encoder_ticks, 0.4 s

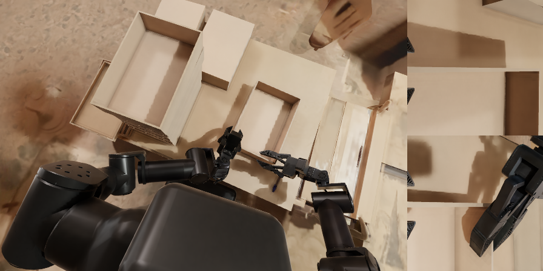R joints -12 -42 38 -58 -16 -33 64, 323 -189 73, 3 85 -52, 100 -4 0, 34. L joints -11 15 -64 -89 43 7 59, 395 -34 69, 79 -4 -62, -5 -100 1, 34. Camera 157 29 951, 18 7 -98, 39 -92 0
1906,1565,2480,1387,1864,1672,2772,34,1921,2219,1315,1035,2542,2132,2716,34

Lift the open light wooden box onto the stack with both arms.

1900,1579,2483,1409,1873,1663,2769,34,1912,2219,1298,1057,2549,2108,2714,34
